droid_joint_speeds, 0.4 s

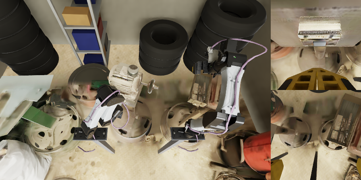R joints -14 78 97 -82 -6 -11, 278 -359 1482, 47 -1 -88, -1 -100 0, 94. L joints -52 129 8 73 -25 -24, 213 147 1095, 70 -22 -68, -31 -95 -1, 0. Camera -199 35 2120, 48 -1 -87, -1 -100 1

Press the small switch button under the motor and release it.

[0.00, 0.00, 0.00, 0.00, 0.00, 0.00, 0.00, -0.02, 0.10, 0.03, 0.08, -0.01, -0.01, 1.00]
